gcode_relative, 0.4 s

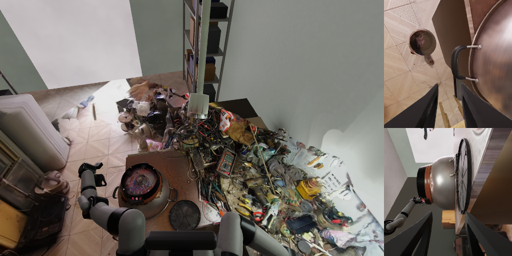R 162 -101 43, 79 61 0, 0 0 -100, 44. L 447 509 102, 15 -29 -94, -9 -95 28, 30. Camera -128 -4 1200, 70 -4 -71, -2 -100 3

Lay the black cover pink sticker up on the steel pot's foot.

T1 G91 G1 X-3.2 Y-0.1 Z-2.9 A0.3 B-0.1 C-1.0 S44.7
T2 G91 G1 X0.0 Y0.0 Z0.0 A0.0 B0.0 C0.0 S30.4
